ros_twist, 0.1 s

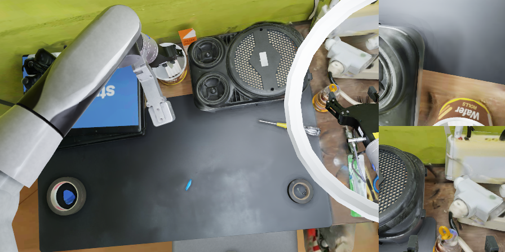R 462 -239 193, 80 10 -60, 12 -99 -1, 69. L 579 157 117, 19 -14 -97, -29 94 -19, 13. Camera 301 0 856, 15 13 -98, 1 -99 -13

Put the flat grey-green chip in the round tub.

right_twist: {linear: {x: 0.000, y: 0.000, z: 0.000}, angular: {x: 0.00, y: 0.00, z: 0.00}}
right_gripper: {position: 0.069}
left_twist: {linear: {x: 0.039, y: -0.005, z: -0.103}, angular: {x: -0.02, y: -0.06, z: 0.07}}
left_gripper: {position: 0.010}
